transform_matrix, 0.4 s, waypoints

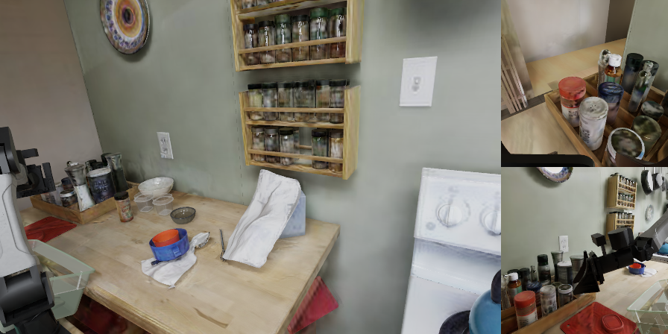R 256 538 127, 56 78 -28, 81 -58 2, 68. Camera -116 -633 494, 78 54 -33, 54 -83 -8
matrix: 0.146 0.814 0.562 0.256 0.237 -0.580 0.779 0.538 0.960 0.019 -0.278 0.127; gripper: 0.068

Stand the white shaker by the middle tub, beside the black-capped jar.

matrix: 0.138 0.799 0.585 0.276 0.186 -0.602 0.777 0.552 0.973 0.002 -0.232 0.137
